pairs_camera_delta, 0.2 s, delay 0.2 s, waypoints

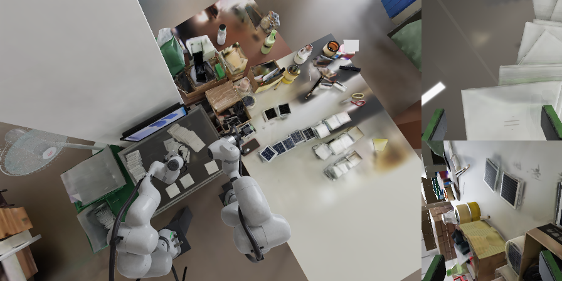R 250 -68 1103, 75 -42 52, -38 37 85, 91. L -235 150 1336, -3 1 100, 1 -100 1, 91. Camera 1364, 0 -14 -99

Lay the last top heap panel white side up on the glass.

R: position x=+0 y=+0 z=+0 rotation rx=-0.1 ry=-0.1 rz=-0.3 | L: position x=+5 y=-15 z=+9 rotation rx=+1.4 ry=+1.6 rz=+0.3
